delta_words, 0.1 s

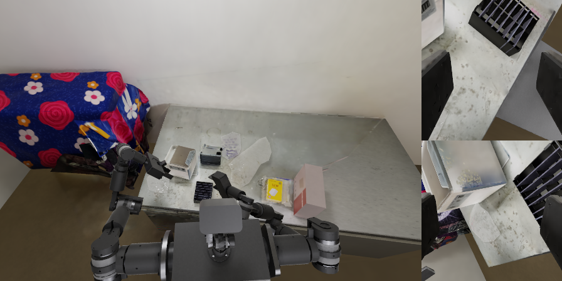R 19 1002 496, -46 66 59, 41 75 -52, 59. L -235 1006 547, 61 79 -1, 43 -34 -84, 50. Camera 1246, 0 79 62, 100 0 0

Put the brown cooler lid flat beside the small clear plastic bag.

R close 1 L down 1 away 27 tipnear 5 ccw 8 tipright 4 open 1
